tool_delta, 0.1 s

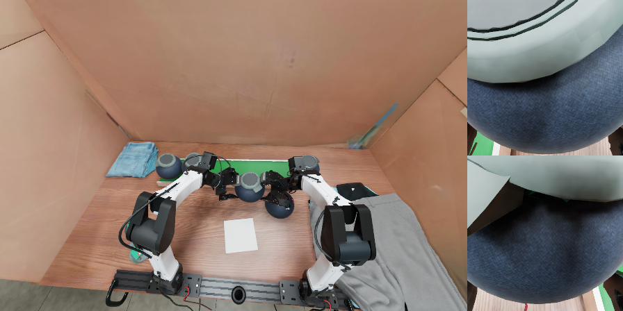R 129 712 400, -73 65 20, 13 -15 98, 94. L 5 709 409, 77 63 9, -2 17 -98, 94. Camera 850, -1 76 65, 100 1 0

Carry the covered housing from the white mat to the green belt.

R535535500503518493500 L543470512493518505500
